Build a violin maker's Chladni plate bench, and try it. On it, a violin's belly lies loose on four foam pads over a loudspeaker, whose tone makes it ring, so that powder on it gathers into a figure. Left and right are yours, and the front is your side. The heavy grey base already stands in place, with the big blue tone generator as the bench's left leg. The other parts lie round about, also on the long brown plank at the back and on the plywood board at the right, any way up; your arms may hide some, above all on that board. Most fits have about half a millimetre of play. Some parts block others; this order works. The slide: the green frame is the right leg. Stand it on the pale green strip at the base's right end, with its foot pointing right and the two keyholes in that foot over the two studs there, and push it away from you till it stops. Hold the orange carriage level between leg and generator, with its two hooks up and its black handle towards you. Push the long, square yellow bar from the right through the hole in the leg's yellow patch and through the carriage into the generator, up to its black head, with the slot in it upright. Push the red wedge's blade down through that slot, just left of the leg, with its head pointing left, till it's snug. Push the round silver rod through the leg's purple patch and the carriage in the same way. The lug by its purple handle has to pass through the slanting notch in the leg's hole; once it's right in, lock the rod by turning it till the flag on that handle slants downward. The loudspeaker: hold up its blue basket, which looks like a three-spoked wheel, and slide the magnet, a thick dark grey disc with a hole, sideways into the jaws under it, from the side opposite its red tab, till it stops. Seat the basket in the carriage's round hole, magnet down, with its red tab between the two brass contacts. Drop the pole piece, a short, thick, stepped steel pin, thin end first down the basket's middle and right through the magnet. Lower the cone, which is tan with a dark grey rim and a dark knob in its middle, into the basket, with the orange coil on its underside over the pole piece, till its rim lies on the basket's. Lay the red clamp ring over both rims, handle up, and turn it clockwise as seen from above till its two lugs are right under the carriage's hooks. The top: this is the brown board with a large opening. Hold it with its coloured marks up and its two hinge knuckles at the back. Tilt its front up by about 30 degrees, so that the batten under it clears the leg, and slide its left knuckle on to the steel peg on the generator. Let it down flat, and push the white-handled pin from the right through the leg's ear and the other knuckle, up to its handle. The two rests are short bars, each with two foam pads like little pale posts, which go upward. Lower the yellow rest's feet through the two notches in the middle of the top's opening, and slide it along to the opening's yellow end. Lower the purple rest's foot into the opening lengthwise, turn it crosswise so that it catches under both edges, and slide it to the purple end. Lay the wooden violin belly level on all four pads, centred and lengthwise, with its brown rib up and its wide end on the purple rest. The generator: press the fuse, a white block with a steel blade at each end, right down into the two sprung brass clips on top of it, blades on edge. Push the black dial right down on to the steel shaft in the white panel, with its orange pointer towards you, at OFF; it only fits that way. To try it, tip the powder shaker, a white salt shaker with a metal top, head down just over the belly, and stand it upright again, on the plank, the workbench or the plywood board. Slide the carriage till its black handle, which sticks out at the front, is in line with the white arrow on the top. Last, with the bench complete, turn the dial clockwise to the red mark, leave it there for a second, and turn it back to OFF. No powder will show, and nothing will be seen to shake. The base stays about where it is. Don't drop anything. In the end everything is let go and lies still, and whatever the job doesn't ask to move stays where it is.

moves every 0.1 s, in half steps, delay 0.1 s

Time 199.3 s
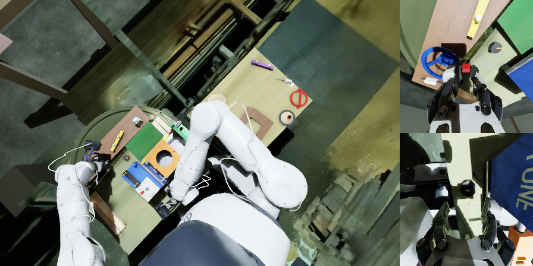C585 R467759198474593473433502574077e507660278 L377759238501599516600501492017e410660168

R496532492 L495464504
R492532491500500497500 L497462500
R493532490 L495462504
R493526492 L496476502
R496522495e503522492 L498488503
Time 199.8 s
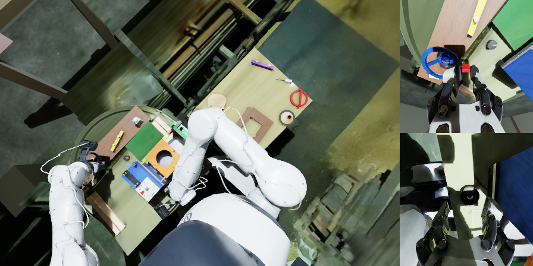C585 R465768195475593473433504574077e505666274 L376752238501599516600501492017e408656165

R497518498e504520495 L497494500
R497514498 L497494500
R494508498 L497494500
R496508495 L497494500
R496512495 L496494502
